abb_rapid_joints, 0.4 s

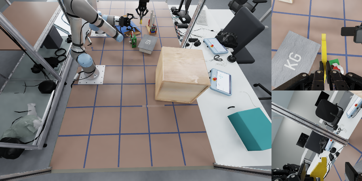R joints 133 -70 122 -224 -130 67, 470 5 330, 99 4 -13, -10 -48 -87, 74. L joints -94 -99 -86 -91 61 84, 517 76 329, -10 -47 -88, -99 -4 13, 8. Camera 421 -1124 993, 3 49 -87, 100 -3 2
T_ROB_R: MoveAbsJ [132.9,-69.9,122.5,-223.5,-130.2,67.4], vmax, fine, tool0;
T_ROB_R: g_MoveTo 73.6;
T_ROB_L: MoveAbsJ [-93.7,-98.7,-85.7,-90.9,61.2,83.7], vmax, fine, tool0;
T_ROB_L: g_MoveTo 8.0;

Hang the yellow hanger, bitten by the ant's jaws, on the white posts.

T_ROB_R: MoveAbsJ [133.4,-70.4,123.0,-223.4,-130.7,67.5], vmax, fine, tool0;
T_ROB_R: g_MoveTo 74.0;
T_ROB_L: g_MoveTo 0.3;
